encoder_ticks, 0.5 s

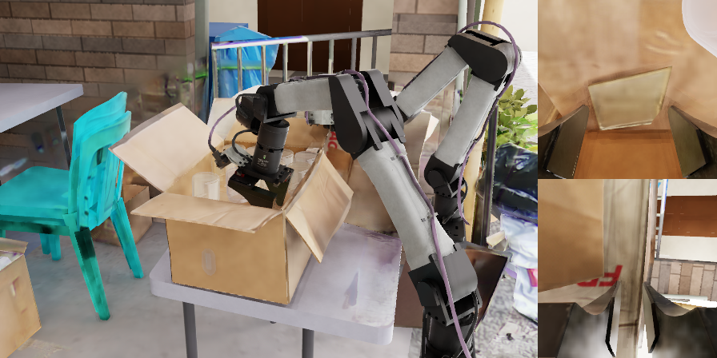R joints -23 72 22 38 25 -80, 282 -461 267, 65 -74 -18, 5 -19 98, 23. L joints -40 133 118 -63 -7 -36, 365 -72 153, 24 -3 -97, -5 -100 1, 87. Camera 72 996 693, 25 -89 -39, -96 -27 -1
1789,2866,2303,2479,2337,1138,23,1595,3558,3390,1326,1963,1639,87

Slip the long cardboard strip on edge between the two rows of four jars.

1783,2874,2315,2515,2329,1132,22,1592,3566,3386,1328,1955,1638,87
